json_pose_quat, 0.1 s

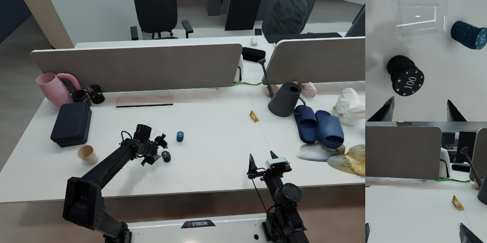R 251 -285 186, 100 9 4, 9 -100 2, 88. L 347 137 100, 34 -44 -83, 53 -64 55, 53. Camera -99 54 883, 62 -2 -78, -6 -100 -2
{"right": {"position": [0.251, -0.285, 0.186], "rotation": [0.025, -0.691, -0.036, -0.721], "gripper": 0.088}, "left": {"position": [0.347, 0.137, 0.100], "rotation": [0.274, 0.902, 0.321, 0.091], "gripper": 0.053}}

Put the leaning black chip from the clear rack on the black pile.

{"left": {"position": [0.338, 0.150, 0.136], "rotation": [0.276, 0.902, 0.320, 0.093], "gripper": 0.054}}
